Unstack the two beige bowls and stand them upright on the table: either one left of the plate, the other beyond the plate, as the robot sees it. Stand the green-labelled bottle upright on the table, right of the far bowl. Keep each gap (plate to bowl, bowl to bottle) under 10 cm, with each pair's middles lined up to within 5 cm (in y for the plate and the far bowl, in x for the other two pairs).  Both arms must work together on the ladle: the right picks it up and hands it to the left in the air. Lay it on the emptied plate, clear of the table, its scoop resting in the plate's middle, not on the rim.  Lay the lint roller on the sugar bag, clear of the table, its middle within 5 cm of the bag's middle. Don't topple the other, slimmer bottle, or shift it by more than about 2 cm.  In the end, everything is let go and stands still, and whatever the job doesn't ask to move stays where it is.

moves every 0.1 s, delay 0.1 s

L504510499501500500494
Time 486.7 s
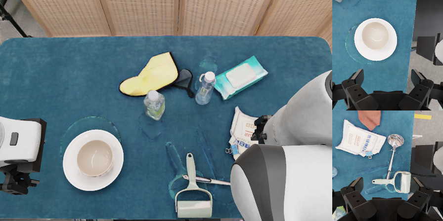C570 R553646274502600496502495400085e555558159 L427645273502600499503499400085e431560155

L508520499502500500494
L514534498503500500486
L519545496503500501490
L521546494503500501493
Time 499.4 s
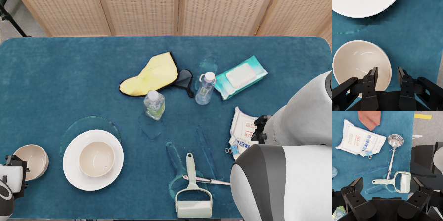C570 R553646274502600496502496400085e555558159 L388704270500599513502513401036e423553207

L501474499
L517464499
L533458499
L547468497
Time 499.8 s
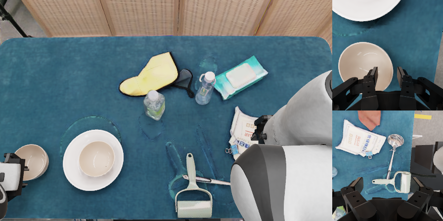C570 R553646274502600496502496400085e555558159 L390699271501599512501512401036e426552201

L553480493
L554492490
L539499490
L538501491
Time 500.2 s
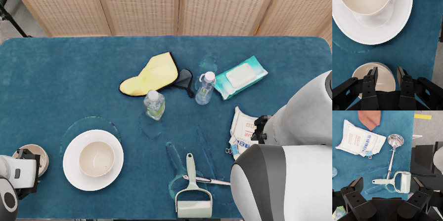C570 R553646274502600496502496400085e555558159 L404693272500599512501512401036e434551189

L540501493
L547501495
L535500494e541507487
L531500493e538508483
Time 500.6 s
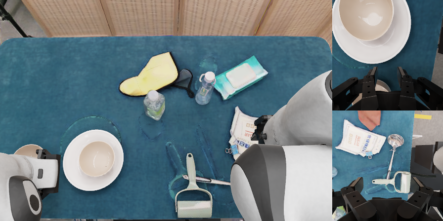C570 R553646274502600496502496400085e555558159 L418693272502599512502512401036e440552187

L528500492
L532501492
L523501493
L524501493
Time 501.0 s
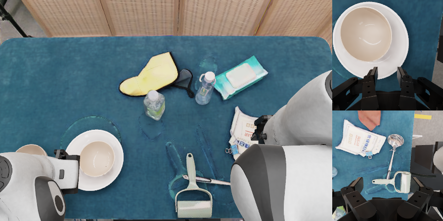C570 R553646274502600496502496400085e555558159 L429693272501599512501512401036e447553184

L523501494501498502500
L524501494
L522501494
L519500495
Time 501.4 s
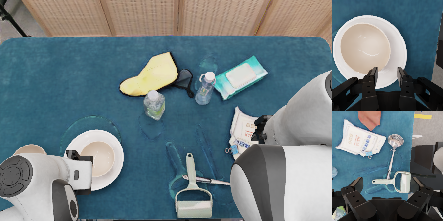C570 R553646274502600496502496400085e555558159 L436694271500599512500512401036e449554182

L513500496
L510500497e512505490
L509500498e512505490
L509499498
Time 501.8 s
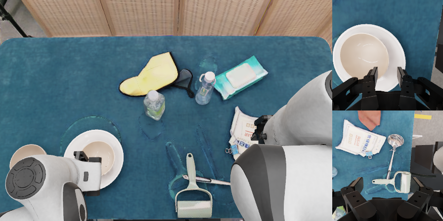C570 R553646274502600496502496400085e555558159 L441694270500599512500512401036e450554180

L507499499
L506499500
L504500500501497500500
L502500499
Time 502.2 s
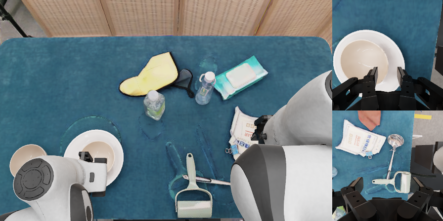C570 R553646274502600496502496400085e555558159 L444694270500599512500512401036e452555179

Le508503495
hold
hold
L498499500
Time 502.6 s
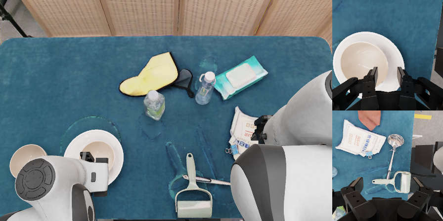C570 R553646274502600496502496400085e555558159 L445694270500599512501512401036e452555179

L497499500
L497499500
L498500500
hold
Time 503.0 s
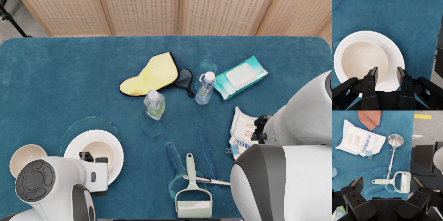C570 R553646274502600496502496400085e555558159 L444694270500599513503513401036e453556178

hold
hold
hold
hold
L500511500
